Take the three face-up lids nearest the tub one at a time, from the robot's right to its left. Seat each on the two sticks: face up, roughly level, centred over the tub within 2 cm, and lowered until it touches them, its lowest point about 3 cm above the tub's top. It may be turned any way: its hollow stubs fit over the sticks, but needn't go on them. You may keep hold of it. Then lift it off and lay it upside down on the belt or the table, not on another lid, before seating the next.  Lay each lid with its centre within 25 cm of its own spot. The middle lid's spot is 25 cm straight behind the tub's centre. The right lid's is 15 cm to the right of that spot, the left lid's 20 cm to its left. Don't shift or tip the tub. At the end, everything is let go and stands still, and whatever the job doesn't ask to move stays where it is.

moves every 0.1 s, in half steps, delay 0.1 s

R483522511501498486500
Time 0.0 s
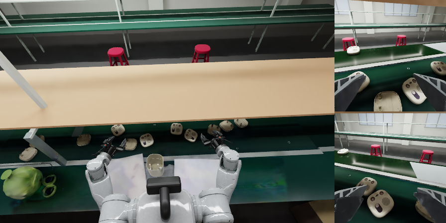C549 R564725398470530591595499531079e562748278 L413725389523529593597498477079e425749268

R466546522502496472500
R465542516500494478500
R467544514499494480500
R467552520502496474500
R461556517500494478500
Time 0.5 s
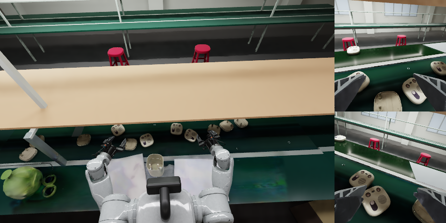C549 R558733402475534591592479533079e563748276 L413725389523529593597498477079e425749268

R461556517498492476500
R465560520498492470500
R471544514500494478500
R471544514500492478500
R471550516500492470500
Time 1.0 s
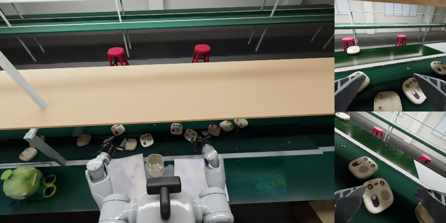C549 R549747407479539589582457538079e566747276 L413725389523529593597498477079e425749268

R477536510497494480500
R479530509499492480500
R483532513500492474500
R481532509498492478500
R485522507499494480500
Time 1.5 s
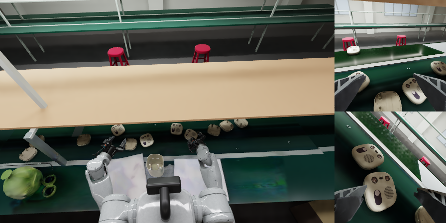C549 R544755410482544588570443543079e569746278 L413725389523529593597498477079e425749268

R489520507499494480500
R488520505499494482500
R492516505499494484500
R496510504499496492500
R498508504499496490500
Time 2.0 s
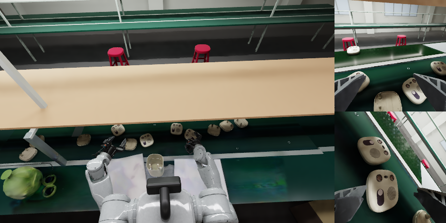C549 R542760411484547587558433547079e573745282 L413725389523529593597498477079e425749268

R496510504499496484500
R494512504499494484500
R492514503497494484500
R496510502499496488500
R498504502
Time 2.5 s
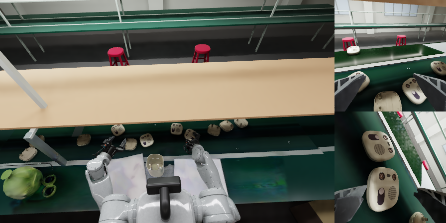C549 R540762412487550586547427550079e575744284 L413725389523529593597498477079e425749268

R502502500
hold
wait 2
R501526508
R501550518
R499564518498498500500
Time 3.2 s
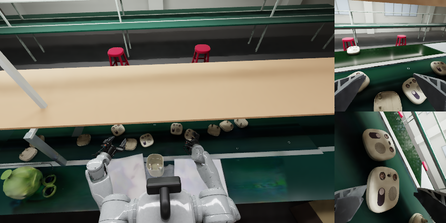C549 R541767414487549586546426549079e574744285 L413725389523529593597498477079e425749268

R499558518
R501544518
R501530516
R502512522
R502504526
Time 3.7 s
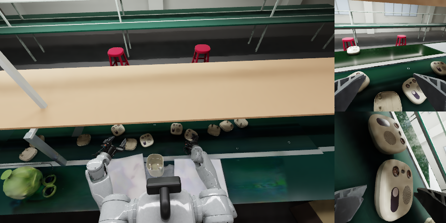C549 R542776418487550586545426550079e572745287 L413725389523529593597498477079e425749268

R502500532
R502500536
R498496524498500502488
R495494510498500502488
R496488504500500500480
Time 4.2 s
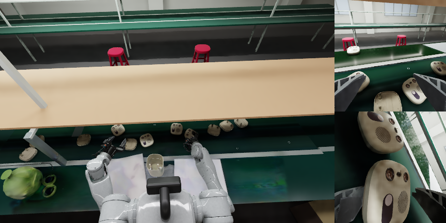C549 R542776425486550585545426550068e570744293 L413725389523529593597498477079e425749268

R496482504500500500485
R497478508502500500479
R501476510502500500485
R501482510500500500476
R501482512500500500483
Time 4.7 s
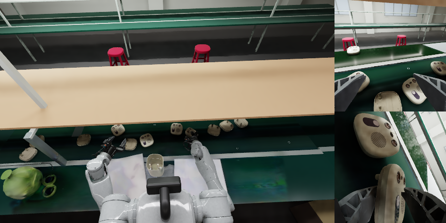C549 R542772426486550585545426551033e571744295 L413725389523529593597498477079e425749268

R505482514500500500475
R507482515500500500480
R502442502500500500482
R497402490500500500483
R496420498506500500483
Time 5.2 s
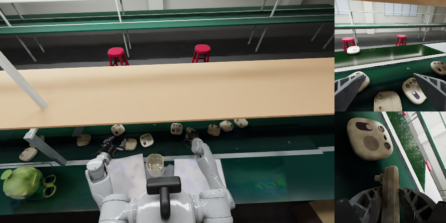C549 R542762426486552584545427552025e572743297 L413725389523529593597498477079e425749268

R500466504
hold
hold
R492490503502498498490e502498504
R469464512512488495490e509492511
R438426520525476488490e521482521
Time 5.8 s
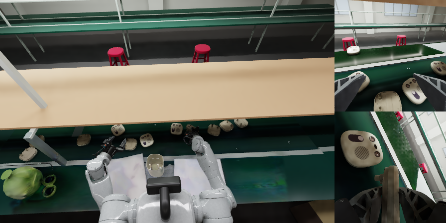C549 R539756428484547587542424549025e575740300 L413725389523529593597498477079e425749268

R407396518537464483490e530472530
R375378505546452479490e538464537
R351378482550444477490e545454541
R339384451552436477490e549444541
R336406413548430479490e554436538
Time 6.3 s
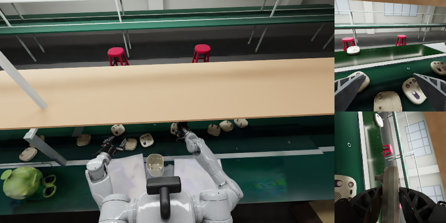C549 R511730427455520587512405528025e583732306 L413725389523529593597498477079e425749268

R348434379541428483490e554430532
R370464353533428486490e554426524
R401490337523430490490e553424516
R435506331512432495490e550424505
R469514336502440498490e546426497
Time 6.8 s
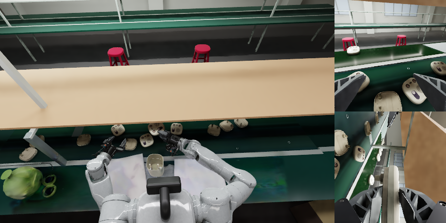C549 R477718391411504545494400498025e596715312 L413725389523529593597498477079e425749268

R496516349494448500490e541432489
R511512364490456503490e535440484
R522504389486466505490e529450482
R526500412486474505490e523460482
R522496439490484505490e517470485
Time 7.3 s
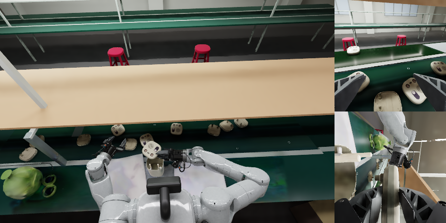C549 R477721355400502504498400503025e606700309 L413725389523529593597498477079e425749268

R514498467492492503490e509482491
R505496486e502492498
R500496498
R498496500
hold
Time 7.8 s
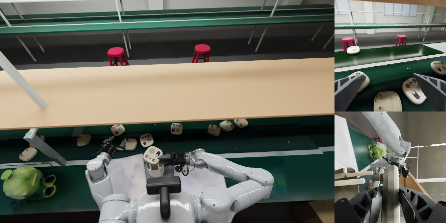C549 R480721349400501498499400508025e608697307 L413725389523529593597498477079e425749268

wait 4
R507508492
R511518487
R509520491
R504520496
R502522500
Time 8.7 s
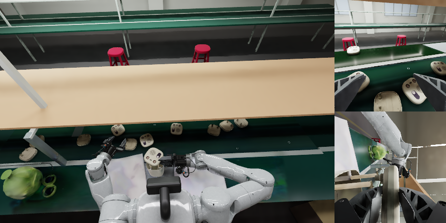C549 R481723347400500498500400508025e608697306 L413725389523529593597498477079e425749268

R502524500
R500520500
R500518500
R500518500
R502518500
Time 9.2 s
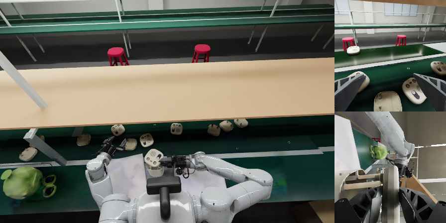C549 R481727347400500498500400508025e608698307 L413725389523529593597498477079e425749268

R502516500
R502514500
R502512500
R502510500
R500508500
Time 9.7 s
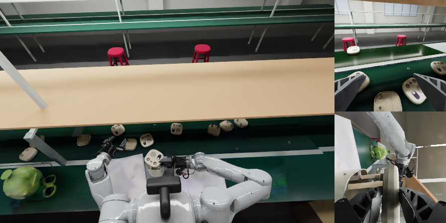C549 R481728347400499498501400508025e607699307 L413725389523529593597498477079e425749268

R500508500
R502508500
R502506500
R502506500
R500504500
R500504500
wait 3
R500484500
R500468500
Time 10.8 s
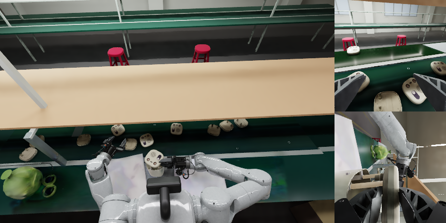C549 R481729347400501498499400508025e608698307 L413725389523529593597498477079e425749268

R505450512486500497490
R508440523470502496490
R513450539468506498490
R519468547468506498490
R522480556466506498490
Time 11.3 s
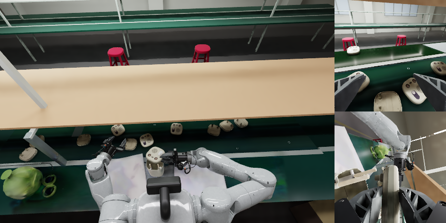C549 R484722353400507500494406534025e609694307 L413725389523529593597498477079e425749268

R522482558466506498490
R520484556468508498490
R520484554468508498490
R520488554466508498490
R518490555466510498490
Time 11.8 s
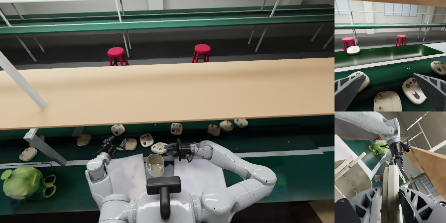C549 R491722367401513504493424564025e608692310 L413725389523529593597498477079e425749268

R518494555466510498490
R516496553468510498490
R517500551468512500490
R515504549466512500490
R515510547466512500490
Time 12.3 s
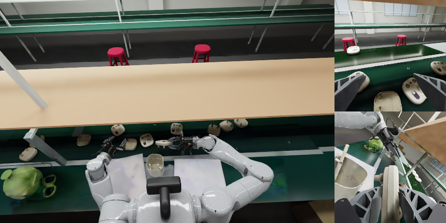C549 R496726379402519508497450587025e606692314 L413725389523529593597498477079e425749268

R515508547466512500490
R513512543466512500490
R511514543468512500490
R511516541468512500490
R511516541466514500490
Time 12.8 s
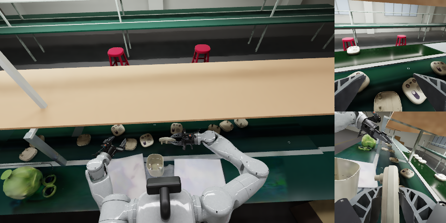C549 R500733389404525510506481598025e603693318 L413725389523529593597498477079e425749268

R509518539466516500490
R510520535468516500490
R508522533468514502490
R508522533466514502490
R508524533466516500490
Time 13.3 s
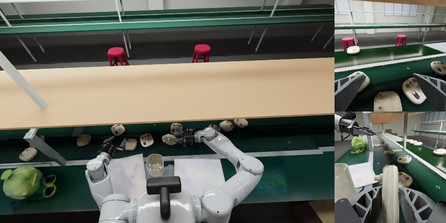C549 R504741397406531514519514597025e599695322 L413725389523529593597498477079e425749268

R508522533468518502490
R506524530468518502490
R506528528468516502490
R504526526468518502490
R502528522468518502490
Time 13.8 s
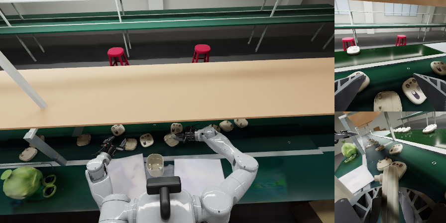C549 R507748403408535517531540586025e596697325 L413725389523529593597498477079e425749268

R501528520468518502490
R501528518468518502490
R501528516468518502490
R499528516468520502490
R497526512470520502490
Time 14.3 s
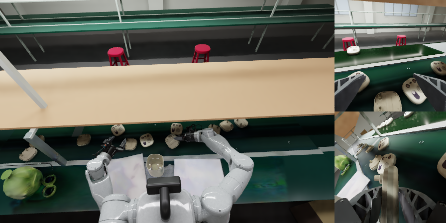C549 R508759407411542520545566560025e593701327 L413725389523529593597498477079e425749268

R497524508470520504490
R497522508470520504490
R496520506470520502490
R494516506470520504490
R494512504470520504490
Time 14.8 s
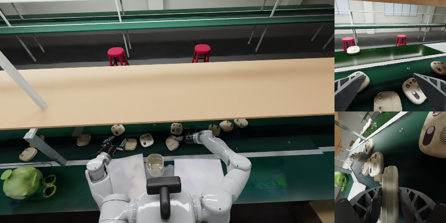C549 R509767408415547523552580529025e591704327 L413725389523529593597498477079e425749268

R494510504470522504490
R494506504470522504490
R494504502484510503490
R494502502
R492506501500500502514
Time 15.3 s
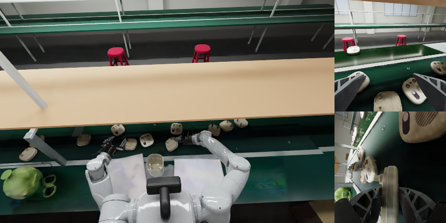C549 R509770408417550525553585506025e591706327 L413725389523529593597498477079e425749268

R490514501500502500510
R490516499500500500522
R492516497500500500514
R498510498500500500522
R502506496500500500515
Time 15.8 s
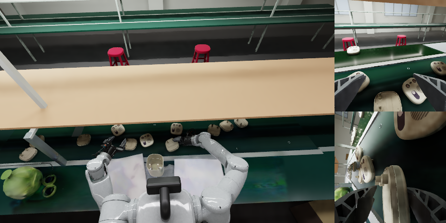C549 R508775408417550525553585506051e590707327 L413725389523529593597498477079e425749268

R519496493500500500516
R535488490500500500509
R545466489502502500512
R545448487502502502508
R537416490502500502505e544450475
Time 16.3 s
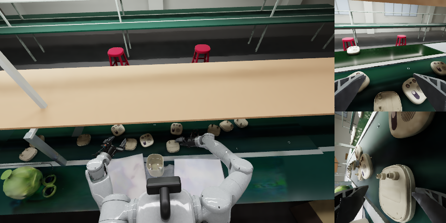C549 R517771404417550525553585505077e595704323 L413725389523529593597498477079e425749268

R528396496e542444477
R514428501
R502470504
R496492500
R496494500
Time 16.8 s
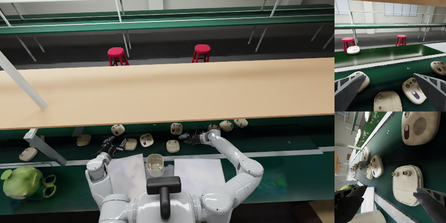C549 R521759403417550525553585506078e601698319 L413725389523529593597498477079e425749268

R496494502
R498494502
R498494502
R498496502
hold
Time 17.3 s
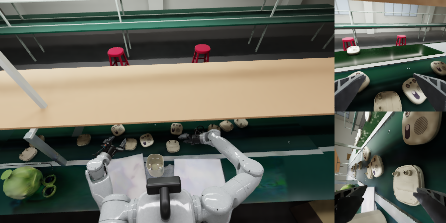C549 R520758403417550525553585506078e600698320 L413725389523529593597498477079e425749268

hold
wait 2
R507508551511510493500e487510513
R527524658531536480500e455536539
R547528724544556475500e428556553
R542522671533548484500e435548542
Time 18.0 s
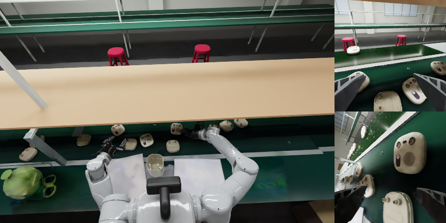C549 R527761431433551553565576509078e595701324 L413725389523529593597498477079e425749268

R517514569512522495500e469524518
R505510512
R502504500
hold
hold
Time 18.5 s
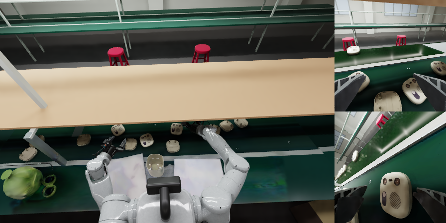C549 R529763440439550562567574507078e588707329 L413725389523529593597498477079e425749268

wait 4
R490522499
R478546498500498500500
R472560494
R474558496498496500500
R480542501
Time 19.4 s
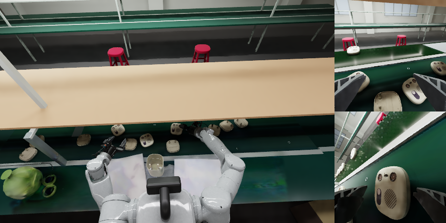C549 R524772440438549561567574508078e584710330 L413725389523529593597498477079e425749268

R484530505
R481516509
R477508508
R471502514
R469498518
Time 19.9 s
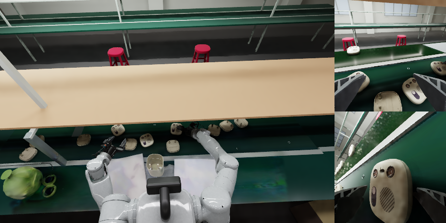C549 R519776441438550560567574508078e578712333 L413725389523529593597498477079e425749268

R479496513500500500489
R494494506500500500489
R500488504500500500480
R500482504500500500486
R496476506500500500479
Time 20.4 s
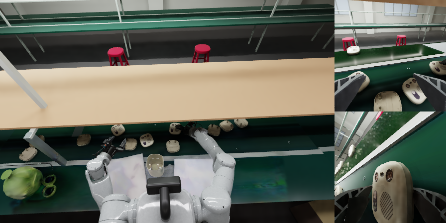C549 R516775444438550560567574508055e575712335 L413725389523529593597498477079e425749268

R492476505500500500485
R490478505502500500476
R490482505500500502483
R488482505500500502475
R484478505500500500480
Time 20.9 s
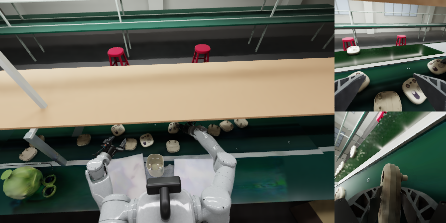C549 R514771445438550561568573507027e577710335 L413725389523529593597498477079e425749268

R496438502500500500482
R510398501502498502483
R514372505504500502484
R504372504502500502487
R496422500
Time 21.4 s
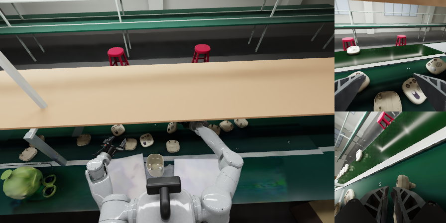C549 R514749444438551560567574507007e583705334 L413725389523529593597498477079e425749268

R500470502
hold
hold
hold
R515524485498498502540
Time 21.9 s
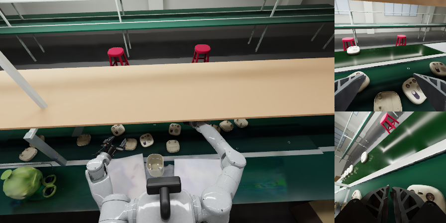C549 R514745445438550561567574508007e585703333 L413725389523529593597498477079e425749268

R530546472496498504540
R530544478496500500533
R521538481496498500538
R517532481498498504529
R523540482496500502514
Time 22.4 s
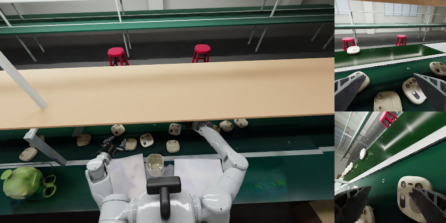C549 R519754440435549558564576508076e587704330 L413725389523529593597498477079e425749268

R521534485
R515524491498498500500
R513520493
R510518495498500502500
R506516494
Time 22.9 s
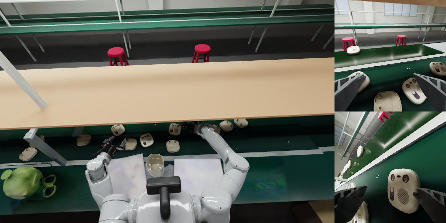C549 R523760437434549557564577507078e589706329 L413725389523529593597498477079e425749268

R508514495
R506512494498500500500
R508512497
R506510496498498502500
R504508496
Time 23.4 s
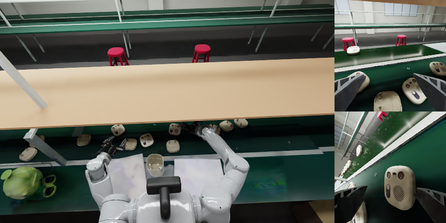C549 R524763436433550556563578506078e589707328 L413725389523529593597498477079e425749268

R502504500
hold
hold
R490524503
R481546507
R478558506
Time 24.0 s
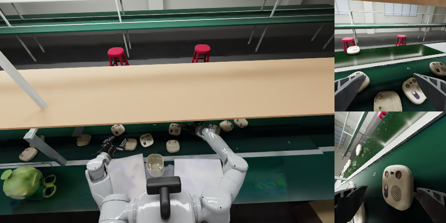C549 R523766436433550555563578506078e587708329 L413725389523529593597498477079e425749268

R479556509
R481542509
R483530507
R481514511
R477506510
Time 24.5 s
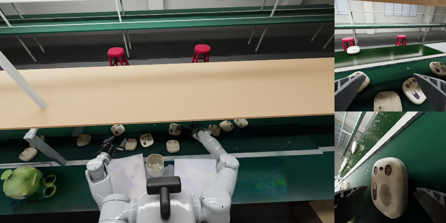C549 R518776438433550555563578506078e578712333 L413725389523529593597498477079e425749268

R471500514
R467500518
R479498513500498498489
R494496506500498498489
R502488506502500500481
